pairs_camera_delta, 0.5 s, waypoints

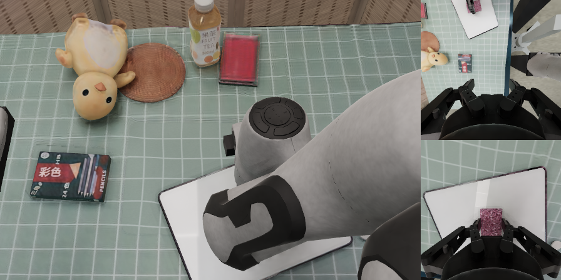R 79 126 902, -1 47 88, 98 -17 10, 50. L -270 86 594, 1 50 87, 2 87 -50, 85. Camera 867, 0 -50 -87

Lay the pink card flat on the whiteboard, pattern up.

R: position x=+1 y=+0 z=+0 grip=+28
